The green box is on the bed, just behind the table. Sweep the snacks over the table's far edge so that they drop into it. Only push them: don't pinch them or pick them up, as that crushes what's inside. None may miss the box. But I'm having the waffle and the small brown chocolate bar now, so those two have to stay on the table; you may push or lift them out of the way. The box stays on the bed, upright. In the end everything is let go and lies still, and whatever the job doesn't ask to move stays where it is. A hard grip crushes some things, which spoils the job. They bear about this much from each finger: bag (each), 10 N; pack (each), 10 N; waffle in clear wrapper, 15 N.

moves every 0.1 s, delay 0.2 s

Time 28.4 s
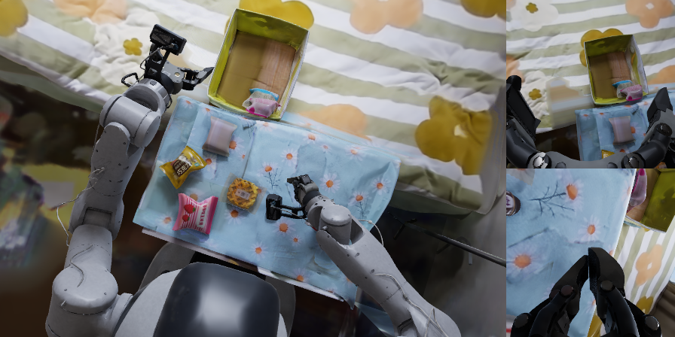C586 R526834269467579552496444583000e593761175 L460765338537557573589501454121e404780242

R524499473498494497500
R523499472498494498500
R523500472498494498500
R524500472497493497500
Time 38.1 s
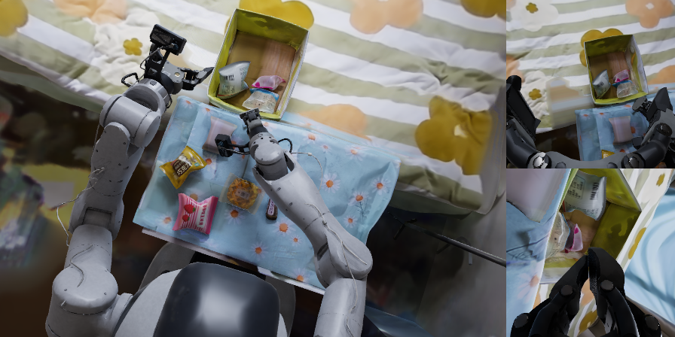C586 R492843319474568568477427564000e550773214 L460765338537557573589501454121e404780242

R504490497
R503500499
hold
hold
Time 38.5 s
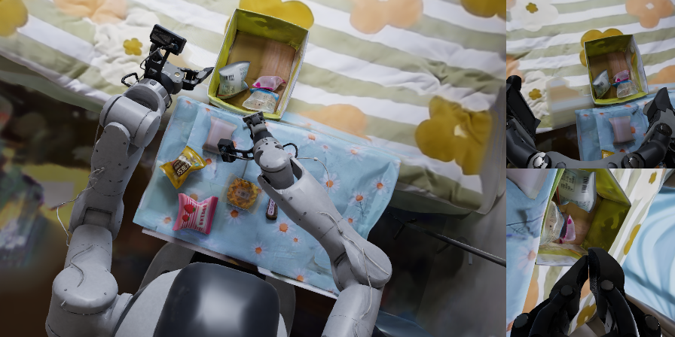C586 R494834316474568569478426564000e560772211 L460765338537557573589501454121e404780242

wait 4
R511497494499501501540 L501509493500503503460
R522494488498503501540 L502518485500507506460
R531493484498504501540 L503525480500509508460
R531493482497504502540 L503526480500509508460e472497490
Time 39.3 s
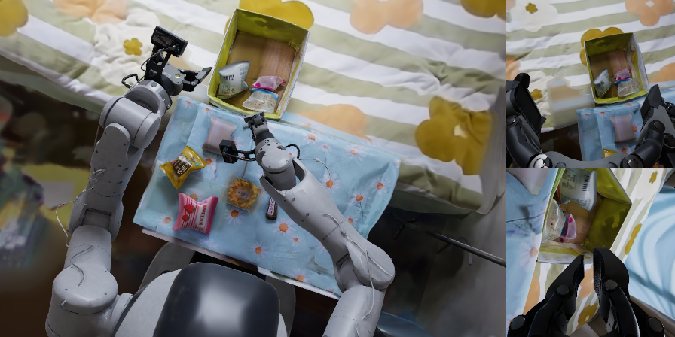C586 R497833314474568569479427565019e562772209 L460767337538558572587503452099e402781241

R533493482497504501540 L503526479499509509460e469494492
R533493483498505501540 L501527480500509510460
R533493482498505501540 L504526479500510509460
R532493481497504502535 L503527479499510508467
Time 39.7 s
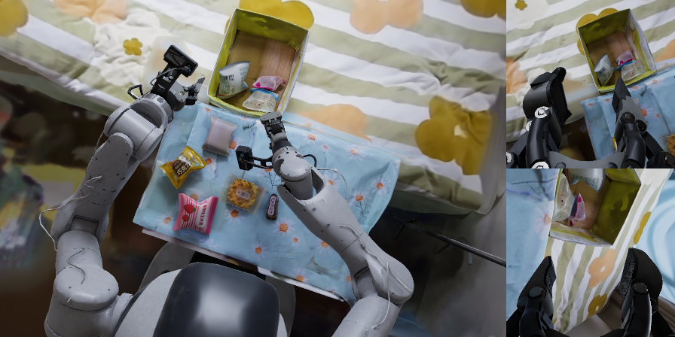C586 R509829308477570568484429568079e572771202 L461777329540562567580513441040e393780237

R532493482497504502520 L503526479500509508483e478493493
R533493483498504501507 L502526479500509509500e477491494
R533493482498504501500 L502527478499510509500
R533493482497505501500 L503526479499510508500
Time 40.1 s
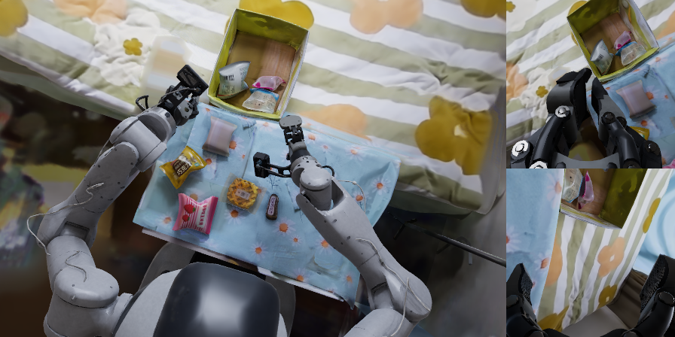C586 R522826301479572566490431572120e581769194 L463787321541567562569522431000e386779233

R533493482497505501500 L503526479500509508500
R532492482498504501500 L503526479500509509500
R533493482498504501500e514493475 L503526478499510509500e487492498
R533493482498504501500e512492475 L503525479500510508500e487491500
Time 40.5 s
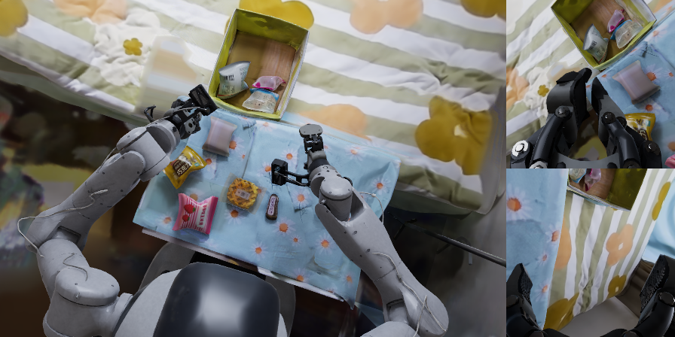C586 R534822294481574565496433575120e588765185 L464797313540572557556530422000e381777230

R532493482497505502500 L502526479500509509500
R532492482497505501500 L503527478500509509500
R533492482498504501500 L503526478499510508500
R533493482498504501500 L503526478499510508500
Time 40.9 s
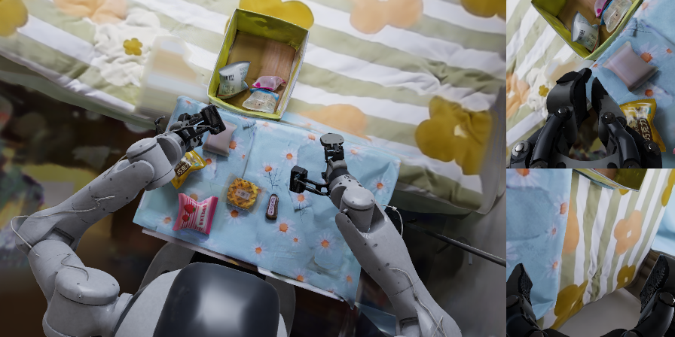C586 R547819287484576563502436577120e593761175 L465807305538577552541536416000e377775230

R534493482497505501500 L502526479500509509500
R532492482497504501500 L503527479500509509500
R532492482498504501500 L503526479499510508500
R533492482498505501500 L503526479499510508500
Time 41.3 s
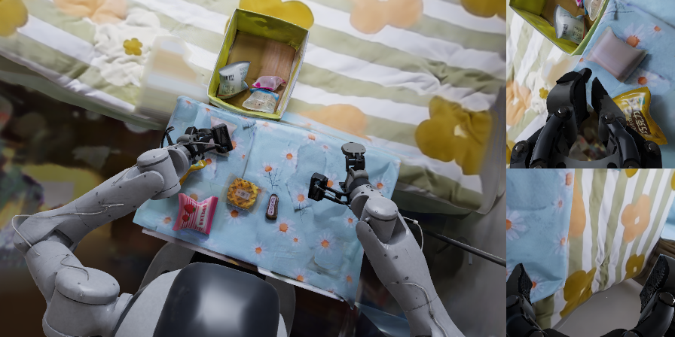C586 R560815280486577562508439579120e598754167 L467817297536581547525540412000e376775229

R532493482497505501500 L501525480500509508500
R528494485497504501500 L502522482500508507500
R521495489 L502517486499506505500
R517496491499502500500 L502514488499505505500
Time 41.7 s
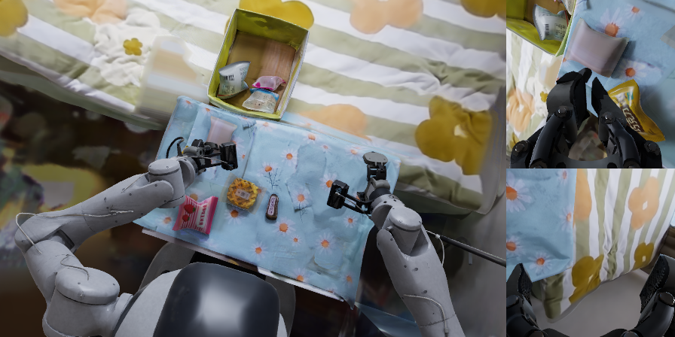C586 R572812273487579560514442580120e600747159 L468826289532585542508542410000e376776228

R516497492 L502512490500504504500
R513498493499502500500 L503511490500504503500
R511499494 L502510492500504503500
R509499495499502501500 L501508493500503503500
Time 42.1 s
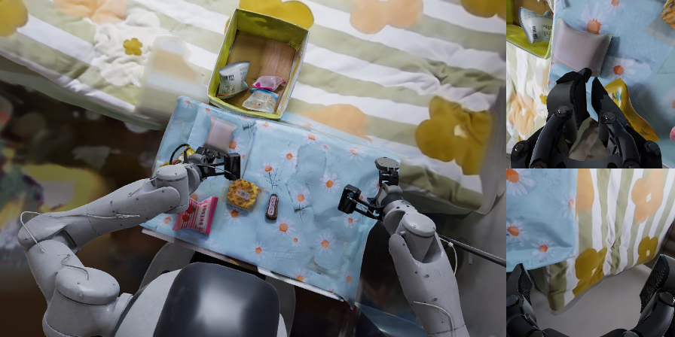C586 R578810270488580559516443581120e601743155 L468832285529587540499542409000e377776228

R508499495 L501506495500502502500
R508499496 L501506495500502502500
R508500496 L501506495500502502500
R508500496499501500500 L502506495499502502500
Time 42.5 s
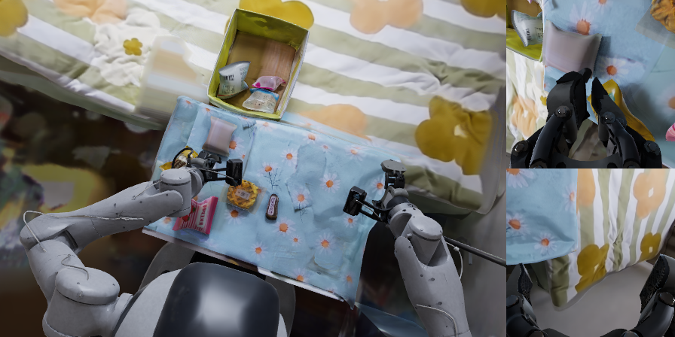C586 R581809268489580559518444581120e601741154 L469835282528588539494542409000e378777228

R506501497 L501504497e500498505
R504501499 Le499497504
R502501500
hold
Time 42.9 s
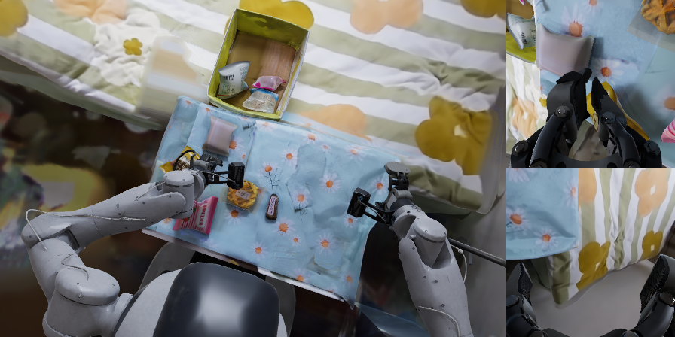C586 R583809267489581558519444581120e601740153 L469837280527589537492541409000e379777228

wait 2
L500514501
L500528501501501500500
L500535499
L499537497
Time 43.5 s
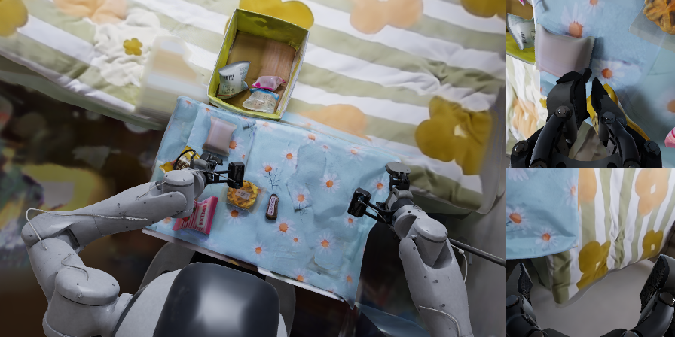C586 R583809267489581558519444581120e601740153 L469840281527588538491542410000e379777229

L501532505
L502527512
L505513525
L507503532
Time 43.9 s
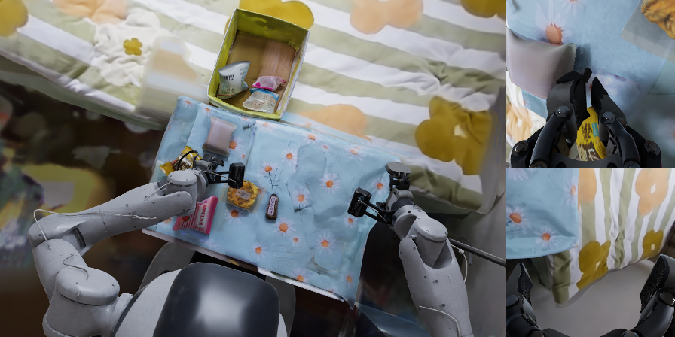C586 R583809267489581558519444581120e601740153 L469854283527588538491542410000e382779228

L508498537
L508498537
L507498537
L508498537
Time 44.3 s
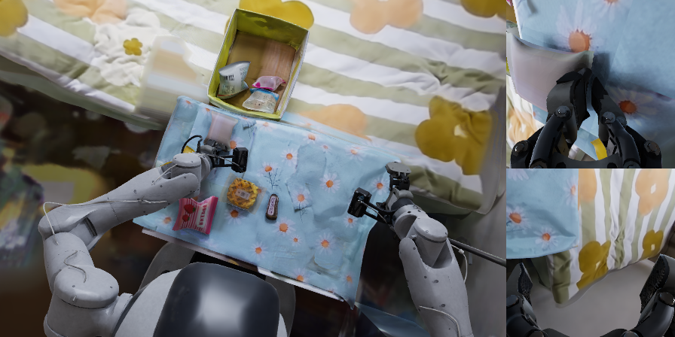C586 R583809267489581558519445581120e601740153 L472856295527589538490541410000e388780233

L507497537
L507497536
L507498537
L508498537
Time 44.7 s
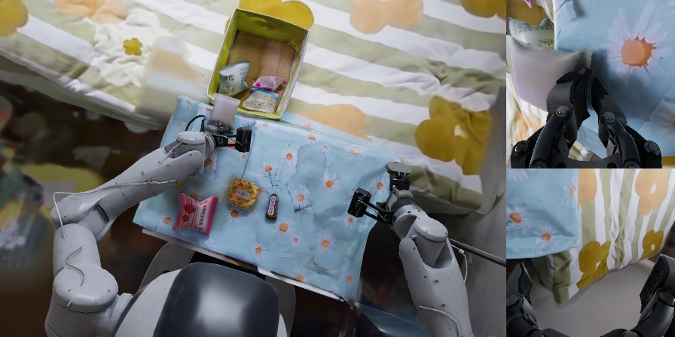C586 R583809267489581558519445581120e601740153 L474856309527589538490541409000e395779240

L508498536
L508499535
L508498535
L507497535
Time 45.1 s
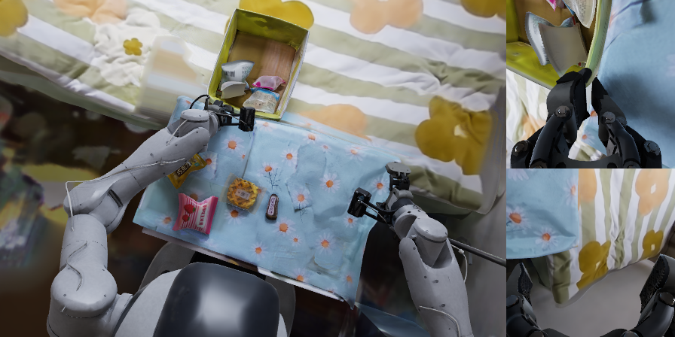C586 R583809267489581558519445581120e601740153 L477856324527588538491542410000e404776248

L503479512
L499461489
L499454478
L497455476
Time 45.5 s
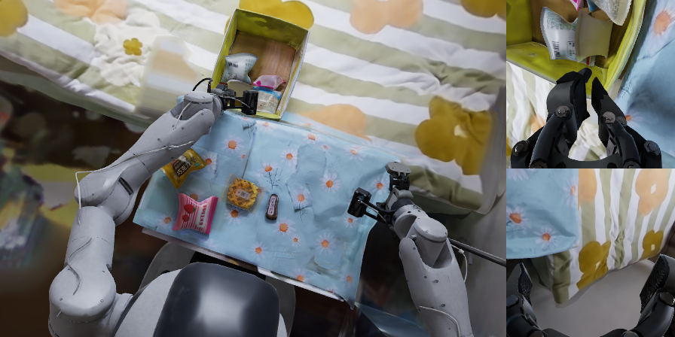C586 R583809267489581558519445581120e601740153 L478850332526589538491542410000e409773253

L499474486
L500492496
L499501498
hold
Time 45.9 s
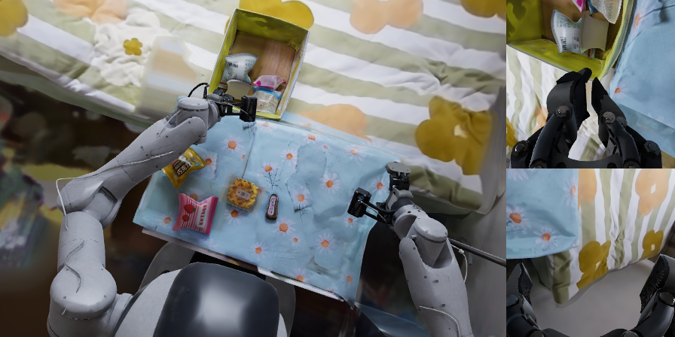C586 R583809267489581558519445581120e601740153 L478836325527588538491542410000e400774250

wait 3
L492500490500504500500
L484500480500506500500
L478502474500507500500
L479502472500508500500
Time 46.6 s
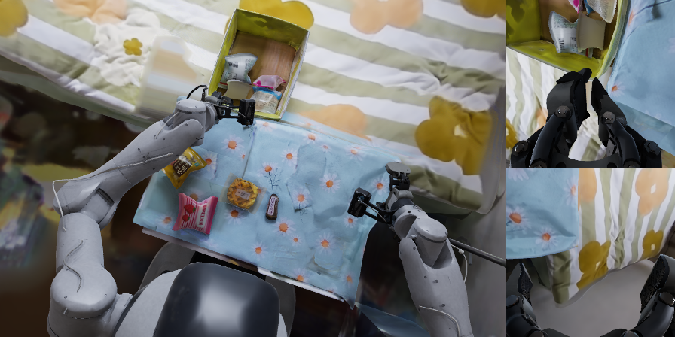C586 R583809267489581558519445581120e601740153 L476836322528588537488542410000e397773248

L478501472500508501500e464487491
L478501472500507500500e465483492
L478501472500508500500
L477503471500508501500
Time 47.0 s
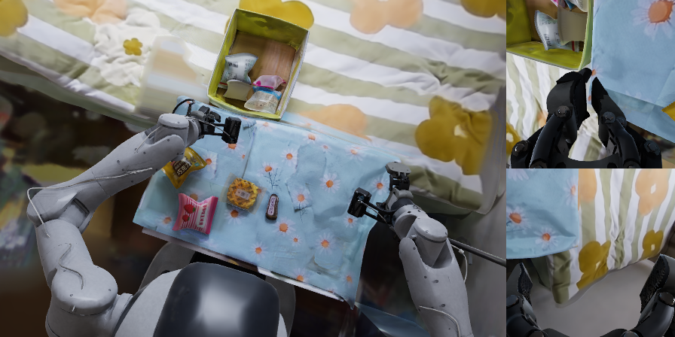C586 R583809267489581558519445581120e601740153 L467836312532588534478542412000e383770244

L477502471500508501500
L478502471499508501500
L478502472500507500500
L478502471500507500500
